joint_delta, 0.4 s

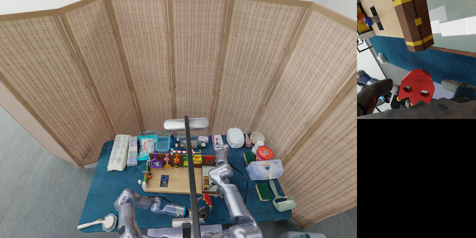R joints 99 -92 -62 -35 -156 93 -113, 294 -189 133, -8 79 -61, -32 -60 -73, 71, tips -16 84 134, -23 147 134, -28 81 85, -45 82 78, -63 85 72. L joints -59 -106 -9 -77 141 37 114, 237 -142 127, 75 -66 3, -57 -67 -47, 64, tips -2 82 133, 13 139 149, 16 84 79, 34 90 74, 51 88 66. Camera -105 22 1252, 69 -2 -73, -5 -100 -2

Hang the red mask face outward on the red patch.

R408525521520543527522507i500499500m500500500 L450607500457464549370456t500500500
